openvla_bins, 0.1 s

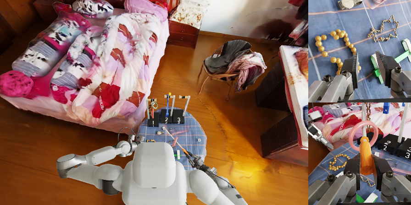R 235 370 1194, -61 -49 62, 78 -51 37, 18. L -31 354 1359, 62 15 77, 78 1 -63, 25. Camera 1442, -1 -53 -84

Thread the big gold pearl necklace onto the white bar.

128 128 128 128 128 128 0 128 129 133 128 114 129 67
